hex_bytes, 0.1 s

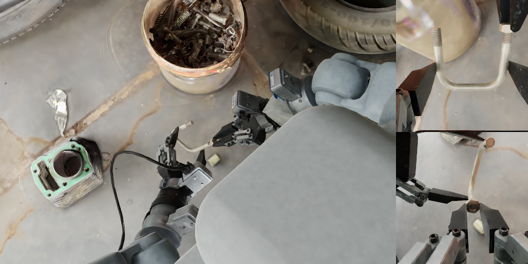R 39 1326 191, -71 65 -25, 3 38 92, 15. L -17 1336 192, 21 54 81, 67 52 -52, 74. Camera 1445, 0 99 16, 100 0 0

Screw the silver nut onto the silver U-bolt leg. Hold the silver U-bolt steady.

800800800800800800FFF800800800800800800ADA
